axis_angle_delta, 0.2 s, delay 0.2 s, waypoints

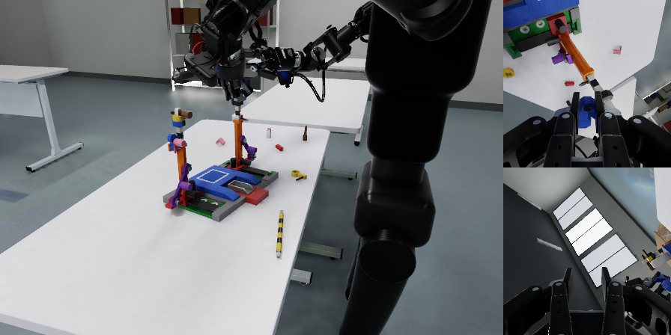R 471 -148 328, 63 78 3, -48 42 -77, 37. L 426 48 256, 24 -62 -75, 86 -23 46, 17. Camera 28 912 470, 34 -85 -40, -93 -37 0

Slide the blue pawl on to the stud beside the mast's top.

right position: 0.0 0.1 0.1; rotation: 0.67 -0.67 0.31 0.2; gripper: 3.9
left position: 2.2 -3.5 2.4; rotation: -0.61 -0.24 0.75 5.4; gripper: 0.0
